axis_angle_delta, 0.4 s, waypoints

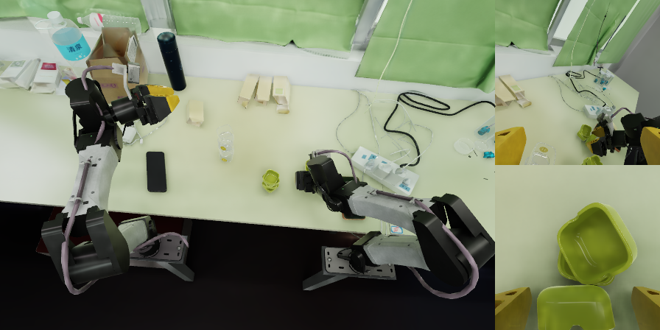R 261 -179 32, 66 8 -74, 12 -99 0, 70. L 297 233 334, 49 -87 0, -74 -42 52, 79. Camera -161 25 852, 48 1 -88, 7 -100 2

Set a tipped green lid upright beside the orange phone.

right position: -0.2 0.3 -0.5; rotation: -0.37 0.51 0.78 2.0; gripper: 6.9
left position: 0.0 0.0 0.0; rotation: 0.29 -0.80 -0.52 0.1; gripper: 7.8
